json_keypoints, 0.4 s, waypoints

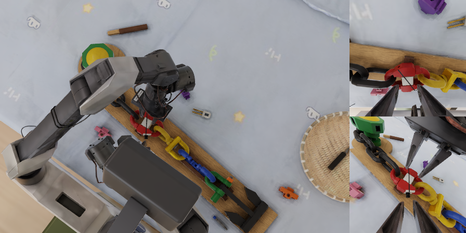R 212 115 80, 59 9 -80, 52 -80 30, 17. L 289 144 84, -38 -2 -93, 7 -100 0, 35. Camera 167 -38 1190, 15 11 -98, 58 -82 0
{"right": {"points": [140.9, 104.2, 176.3, 202.4, 129.6, 74.7, 221.8, 100.1, 85.8]}, "left": {"points": [334.0, 146.8, 195.3, 290.7, 116.6, 84.1, 286.9, 171.1, 84.3]}}

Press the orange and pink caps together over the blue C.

{"right": {"points": [143.9, 88.6, 182.0, 205.2, 113.9, 80.3, 224.3, 84.6, 91.1]}, "left": {"points": [322.9, 158.3, 204.2, 279.6, 128.7, 93.0, 275.6, 182.1, 93.2]}}
